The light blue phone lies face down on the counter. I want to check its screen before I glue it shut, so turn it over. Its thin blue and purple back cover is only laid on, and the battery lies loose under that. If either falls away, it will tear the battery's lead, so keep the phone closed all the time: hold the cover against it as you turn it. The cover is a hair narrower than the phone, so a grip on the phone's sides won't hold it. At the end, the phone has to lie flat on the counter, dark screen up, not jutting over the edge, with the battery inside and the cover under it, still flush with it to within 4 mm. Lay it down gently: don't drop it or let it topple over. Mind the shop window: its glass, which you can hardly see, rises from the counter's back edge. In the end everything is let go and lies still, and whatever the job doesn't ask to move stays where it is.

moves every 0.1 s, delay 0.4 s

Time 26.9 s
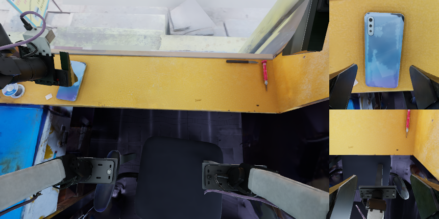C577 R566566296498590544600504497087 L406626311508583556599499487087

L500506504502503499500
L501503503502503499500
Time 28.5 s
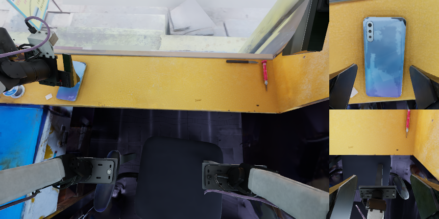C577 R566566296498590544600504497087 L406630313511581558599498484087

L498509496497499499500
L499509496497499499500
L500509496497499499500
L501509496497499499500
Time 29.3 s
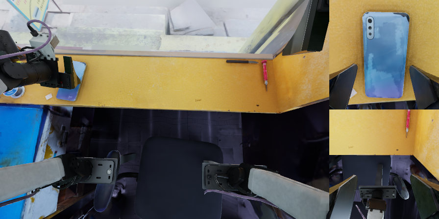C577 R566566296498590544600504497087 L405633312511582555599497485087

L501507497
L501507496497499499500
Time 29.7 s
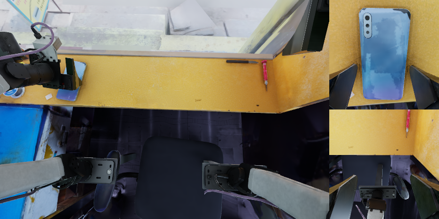C577 R566566296498590544600504497087 L406636311512584553599495485087

L500504497
L500502498
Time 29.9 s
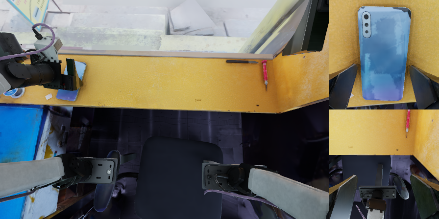C577 R566566296498590544600504497087 L406637311513584552599495485087

L500502498
L500502498
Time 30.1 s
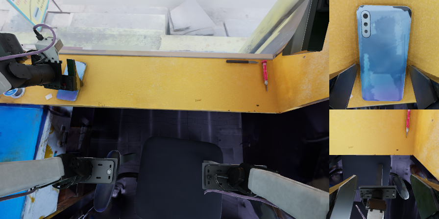C577 R566566296498590544600504497087 L406638311513585551599494485087

L500501498
L500501498
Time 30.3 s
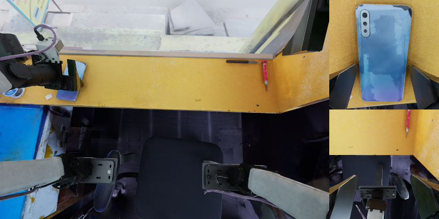C577 R566566296498590544600504497087 L406638310513585551599494485087

L500501498
L500501498
L500502498
L500501498
L500501498
L500501498
L500501498
L500501498
L500501498
L500501498
L500501498
L500501498
L500501498
hold
L500500500500500500490
L500498501500500500490
L501498501500500500481
L502498500500501500487
L502498501500501500490
L502498501500501500490
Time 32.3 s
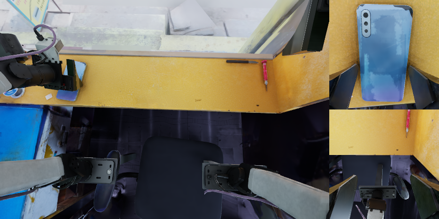C577 R566566296498590544600504497087 L406638310513585551599494486081

L502498501500501500490
L502496500
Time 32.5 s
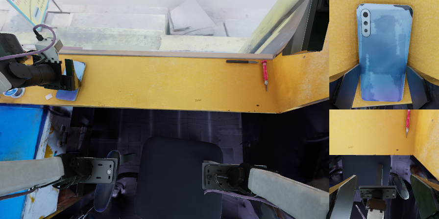C577 R566566296498590544600504497087 L405638310512585551599494486075

L502494501
L507493499500498500490
L511492498501496500490
L521492494501489500490
L531491490501485501490
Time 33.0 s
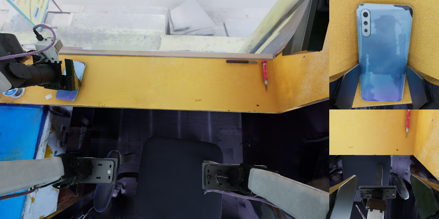C577 R566566296498590544600504497087 L405638310512585551599494486075

L537491487502481501490
L536492489503478501490
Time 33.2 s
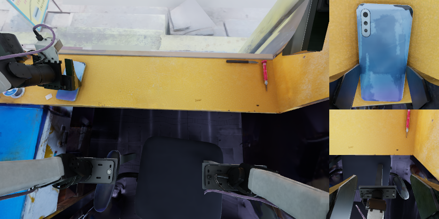C577 R566566296498590544600504497087 L406638310512585551599493487075

L531492491504475502490
L530491492505473502490
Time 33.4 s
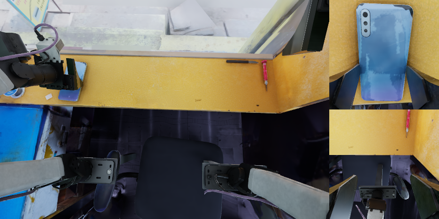C577 R566566296498590544600504497087 L409638309510586550599493492075

L530491492506473501490
L529491491506472501490
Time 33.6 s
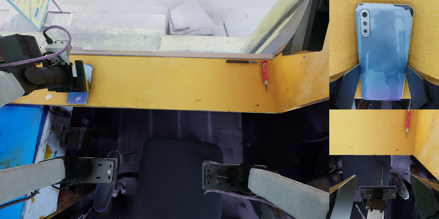C577 R566566296498590544600504497087 L416638306507587548600493499075

L528491491506472502490
L527491491506472502490
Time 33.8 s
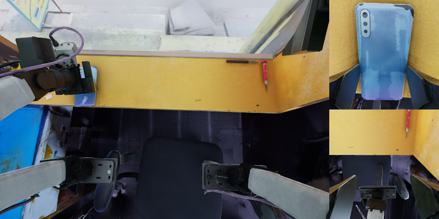C577 R566566296498590544600504497087 L422638304501588548599494509075

L527491491506472502490
L527491491505472502490
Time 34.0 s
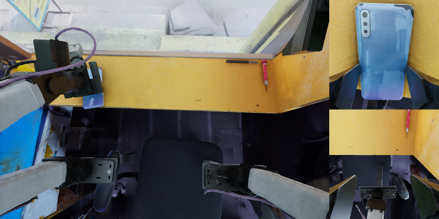C577 R566566296498590544600504497087 L429638302496588547598494519075

L528491493505472503490
L529491494505472503490
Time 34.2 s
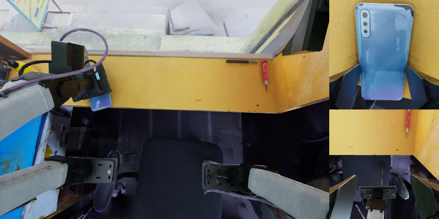C577 R566566296498590544600504497087 L435638300490588547595494530075

L529492493505472503490
L527492491505472502490
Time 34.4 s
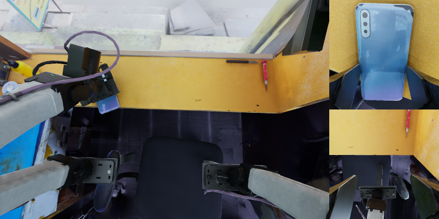C577 R566566296498590544600504497087 L440638297485588546591495540075

R488505503501502504485 L519492493505476503490
R476510506503504508485 L511492494505481503490
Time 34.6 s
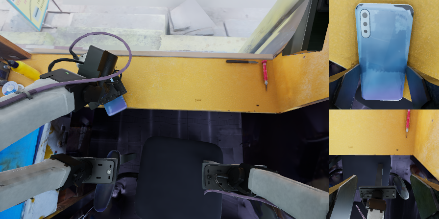C577 R566566296498590544600504497087 L447638296479588543586496551075

R465516508504506512490 L501494497504488503490
R459514509507508514500 L497495499504493503490
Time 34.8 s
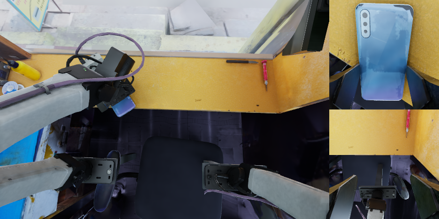C577 R566566296498590544600504497087 L453638294473587540580496560075

R457510511510510515500 L496496500504497504490
R469502510510508511500 L496496501503499504490
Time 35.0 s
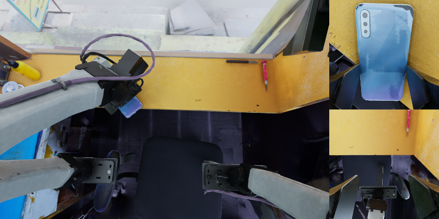C577 R565567296497590543600505496077 L457638293469587538572496569075

R469503511510509511500 L496496501503500504490
R467506511510509512500 L496497502503501504490
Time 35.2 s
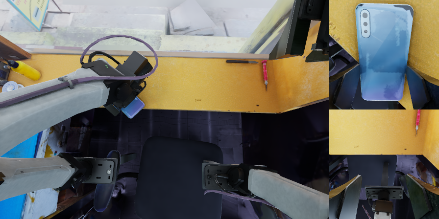C577 R559572297493591541599510494072 L458638292467587536568495574075

R461513509509509514500 L496498501503501504490
R470506509508507511500 L496498501502502504490
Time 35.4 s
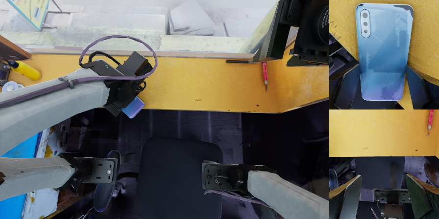C577 R553575297489590542598516491072 L458638292466587536566495575075

R471505510509508511500 L496498501502502504514
R468506511510509512500 L496498501502502504513
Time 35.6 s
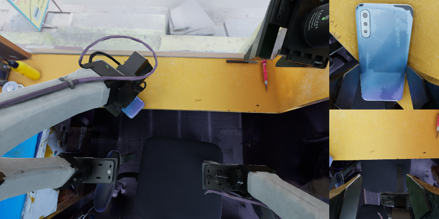C577 R549577298487588545597520489072 L458638292466587536565494576075

R462512507509509513500 L496498501502502504510
R473505508509508510500 L496498501502502504500
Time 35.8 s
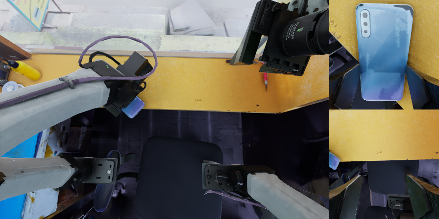C577 R543582298484587546596525486072 L458638292466587536565494576075

R474504510510509511500 L497498501502502504500
R472506509510510511500 L498498500502501503500
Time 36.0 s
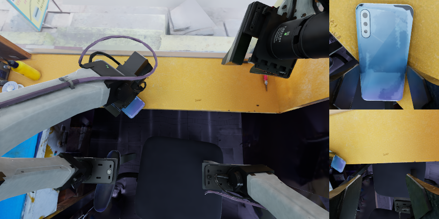C577 R539584298481586548594529484072 L458638292466587536565494576081

R466511506510510512500 L498498500
R474504508509508510500 L498499499
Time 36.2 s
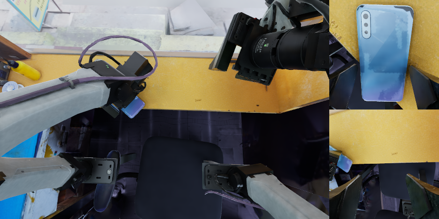C577 R533588297477584549592535483072 L458638292465587536565495576086

R475503509510510511500 L499494499
R473504509511511512500 L499488499
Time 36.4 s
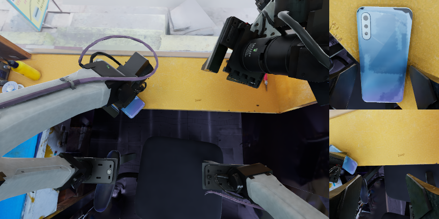C577 R529591298475582551590539481072 L458638293464585537566495575086

R466511504510510513500 L500482499
R475504507509509511500 L502482501
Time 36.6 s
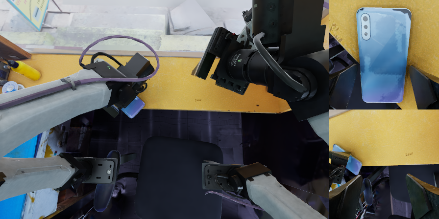C577 R523595296473581552588543480072 L458637293463585538566495575086

R475501509510510512500 L500474503501503498500
R473502508511511513500 L497468504502506497500
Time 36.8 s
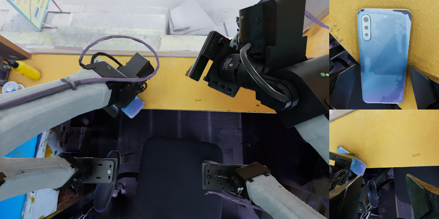C577 R520598296472579555586547478072 L457637292463585538566496575086

R467509502511511514500 L495461505503509497500
R475502504509510512500 L497467505502507497500
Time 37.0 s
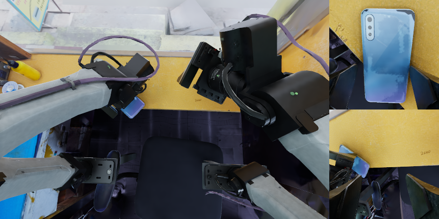C577 R514602294469577556583550477072 L457637292461585537566498575086

R476499507510511513500 L492474506501509498500
R473499507512512515500 L489480506500512499500
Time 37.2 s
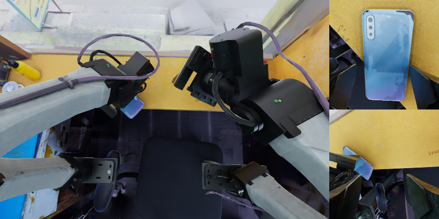C577 R511605294468575558581554475072 L456635292462585537567498574086

R468509500511512516500 L486481506501515499500
R476504502509510513500 L491485504501513498500
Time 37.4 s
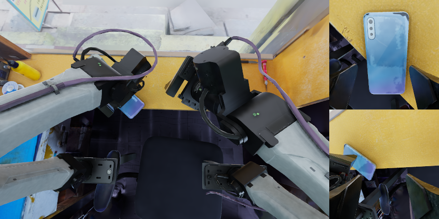C577 R506610291466573559578557474072 L456630292464584540570496571086

R476501505509512515500 L492489504501514497500
R473501504510513516500 L494490507502516496500
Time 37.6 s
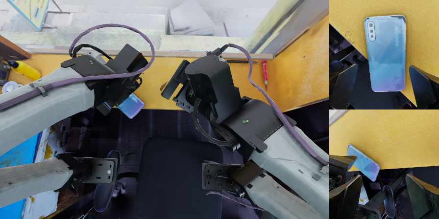C577 R502611290465570562575561473072 L455627293465584541573497568086

R468510496509513517500 L492489508502517495500
R477505500507511514500 L498489510503514493500
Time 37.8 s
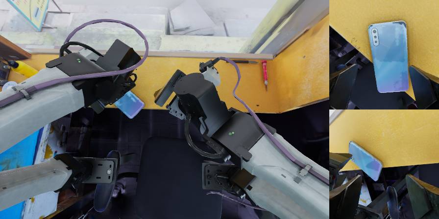C577 R496617286463567564571565473072 L450624293467584543578498563086

R478500502509513517500 L500489511504515493500
R475498501510514520500 L499489511504517493500
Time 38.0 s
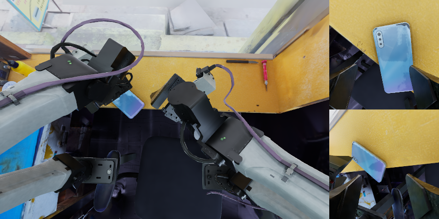C577 R494618286463564567567569472072 L449624292467584544580501559086

R470507492510514520500 L496487511504519493500
R480501498508512517500 L500487512505515493500
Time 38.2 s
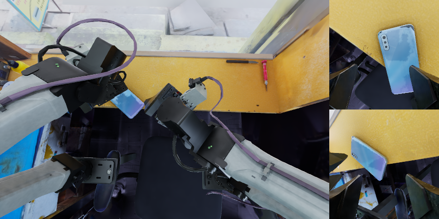C577 R489623282461562568565571472072 L446622292470584545584501554086

R479495500509514520500 L501487513505518494500
R476493499510516524500 L499487513505520494500
